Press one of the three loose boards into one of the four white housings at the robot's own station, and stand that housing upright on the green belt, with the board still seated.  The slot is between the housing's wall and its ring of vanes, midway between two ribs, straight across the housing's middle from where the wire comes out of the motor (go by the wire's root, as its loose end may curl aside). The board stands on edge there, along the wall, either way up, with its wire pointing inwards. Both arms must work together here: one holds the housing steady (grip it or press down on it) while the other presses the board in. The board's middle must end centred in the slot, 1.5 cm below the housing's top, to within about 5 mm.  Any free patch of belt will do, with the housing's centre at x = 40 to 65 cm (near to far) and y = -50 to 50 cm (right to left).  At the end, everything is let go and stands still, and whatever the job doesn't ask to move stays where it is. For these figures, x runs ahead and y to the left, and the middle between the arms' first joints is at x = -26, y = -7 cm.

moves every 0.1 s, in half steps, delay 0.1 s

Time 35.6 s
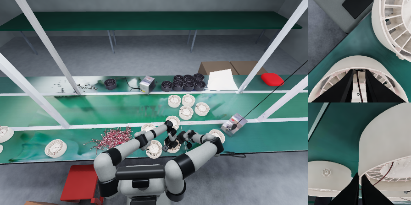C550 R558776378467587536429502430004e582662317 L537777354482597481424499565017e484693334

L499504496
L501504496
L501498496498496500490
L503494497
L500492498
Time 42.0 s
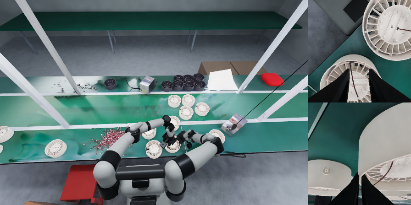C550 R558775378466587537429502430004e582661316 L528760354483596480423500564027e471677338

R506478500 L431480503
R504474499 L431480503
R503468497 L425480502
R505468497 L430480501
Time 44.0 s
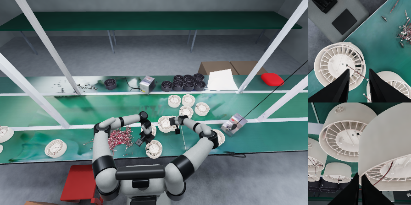C550 R548755412496586550401502488004e574658325 L489748353483596479422500563027e434663335

R469506558498534500497
R466506560500534500497
R465508557498534500497
R464506561500536500497
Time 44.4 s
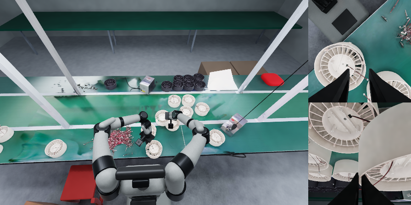C550 R543755424509587549401503513004e566663333 L489748353484596479422500563027e434663335

R458510560500534500497
R456514559500534500497
R457530555500532502497
R457544549498530501497
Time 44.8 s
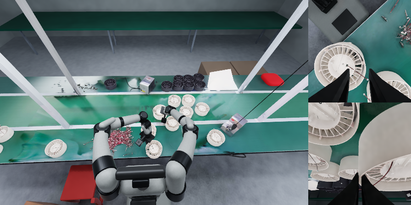C550 R536756437520586547407502537004e554671340 L489748353484596479422500563027e434663335

R469536525498518500497
R473544510496510499497
R482552512499510498497
R491556510499508498497
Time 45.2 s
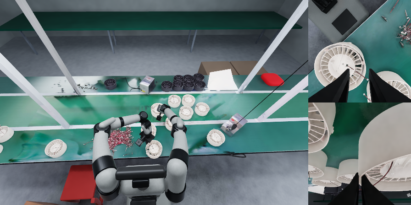C550 R534763443527586544413502549003e541679344 L489748353484596479422500563027e434663335

R476556496
R480544491496498501497
R494538492
R499530496
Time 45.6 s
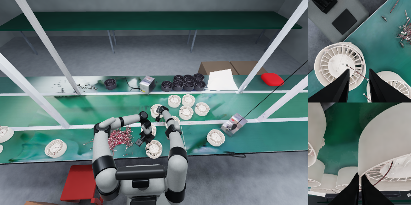C550 R532772443526586543413502549003e536687345 L489748353484596479422500563027e434663335

R492524498
R491518494
R491514496
R492510498 Le506490500
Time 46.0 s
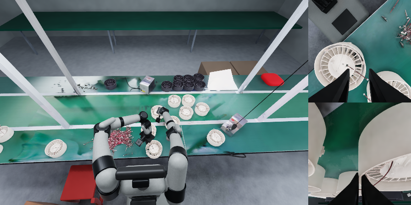C550 R532774443526586543413502549003e537691345 L489748353484596479422500563027e435662335

R490508498 Le506490500
R493510496
R492506500
R492508498
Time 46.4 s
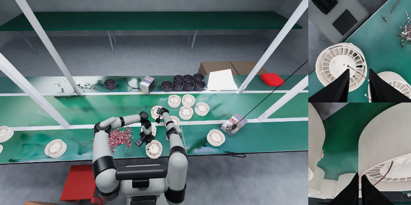C550 R532776443526586543413502549003e537693345 L490748352483596479423500564027e435661335

R491510496
R490510498
R492506500
R490506498
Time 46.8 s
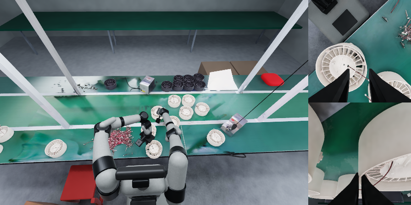C550 R532777443526586543413502549003e537694345 L490748352483596479423500564027e435661335

R491504496
R493502496
R495504497
R497502497
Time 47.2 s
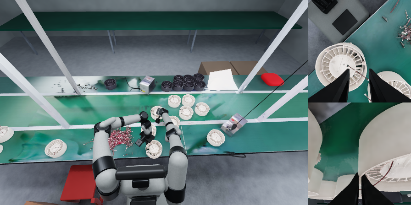C550 R531777443526587543412502548003e537695345 L490748352484596479423500563027e435661335

R497502497
R499504498
hold
hold
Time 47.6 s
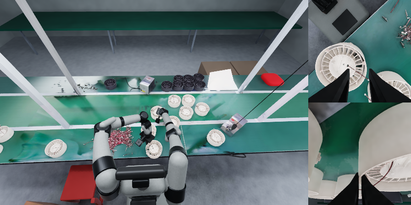C550 R531777443526586543413503548003e537695345 L490748353484596479423500563027e435661335

hold
hold
R500496502
R499494504
R499494504502500500516
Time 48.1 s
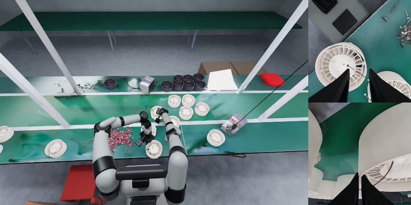C550 R531777443526587543412503548004e537695345 L490748353484596479423500563027e435661335

R500498502502500500516
R504498501500502500514
R508500502
R506502500
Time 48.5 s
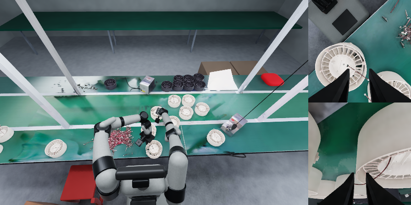C550 R531776444527586543413502549016e536695345 L490748353484596479423500563027e435661335

R494502499
hold
R504492499
R502482499
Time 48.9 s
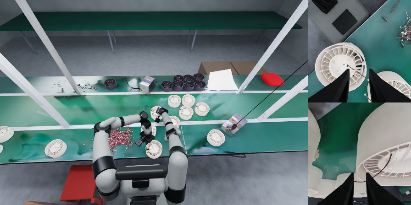C550 R528777443525587542412502548017e536692345 L490748353484596479423500563027e435661335

R506460501
R517440506
R508430494
R509454490e556468490
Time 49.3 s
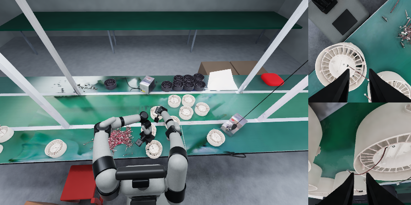C550 R527769441525587542412502547017e540685345 L490748353484596479423500563027e435661335

R503454474e587478481
R493452453
R489450437
R496462468
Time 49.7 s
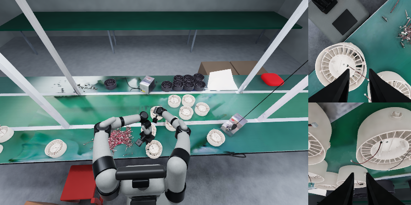C550 R522760431525587542412503547017e551679342 L490748353484596479423500563027e435661335

R509474498
R515492506
R511496505
R503498503
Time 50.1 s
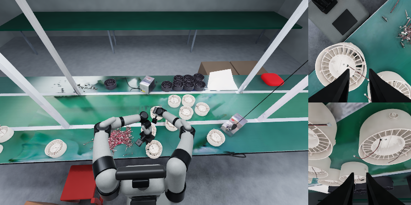C550 R523758431526586543412503548017e555676341 L490748353484596479423500563027e435661335

R503498503
R503498503
hold
hold
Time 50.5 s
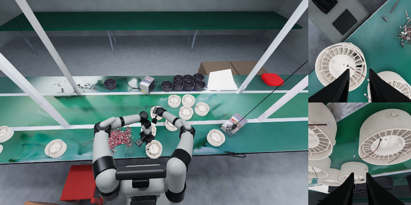C550 R523758431526586543412503548017e555676341 L490748353484596479423500563027e435661335

hold
hold
hold
hold
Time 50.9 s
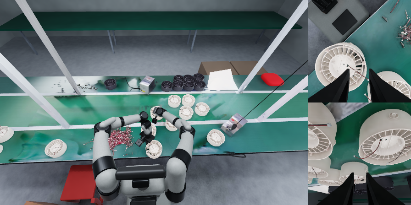C550 R523758431526586543412503548017e555677341 L490748353484596479423500563027e435661335

hold
hold
hold
hold
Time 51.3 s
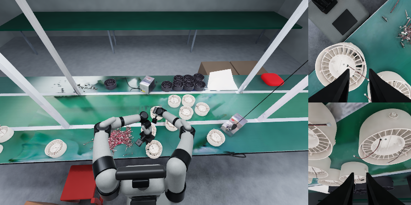C550 R523758431526586543412503548017e555677341 L490748353484596479423500563027e435661335

done
